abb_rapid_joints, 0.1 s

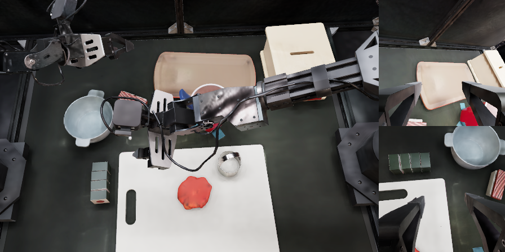R joints -2 19 7 -13 24 7, 41 92 132, 11 63 -76, 99 -5 11, 53. L joints 35 -12 48 -36 -8 -8, 254 127 176, 56 -66 -51, -33 -74 59, 53. Camera -250 -19 802, 43 0 -90, -4 -100 -2
T_ROB_R: MoveAbsJ [-1.8,19.0,6.9,-12.7,24.2,6.9], vmax, fine, tool0;
T_ROB_R: g_MoveTo 53.0;
T_ROB_L: MoveAbsJ [34.9,-11.9,48.2,-36.5,-7.6,-7.7], vmax, fine, tool0;
T_ROB_L: g_MoveTo 53.0;

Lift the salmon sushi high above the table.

T_ROB_R: MoveAbsJ [-3.2,18.0,7.0,-10.3,24.7,3.7], vmax, fine, tool0;
T_ROB_L: MoveAbsJ [35.4,-11.8,48.0,-35.5,-5.0,-11.1], vmax, fine, tool0;
T_ROB_L: g_MoveTo 48.0;
